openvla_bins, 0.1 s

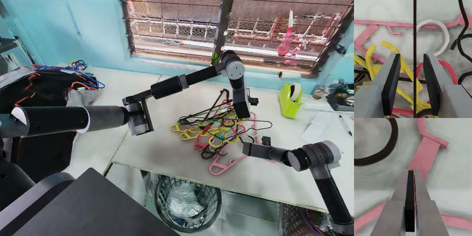R 332 130 695, 14 10 98, 97 16 -16, 0. L 302 -10 725, 47 61 64, -19 78 -60, 18. Base. Head 33 44. Camera 596, 1 -72 -69

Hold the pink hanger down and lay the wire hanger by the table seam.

128 128 128 128 128 128 0 128 129 129 128 128 128 55 128 128 128 128 128
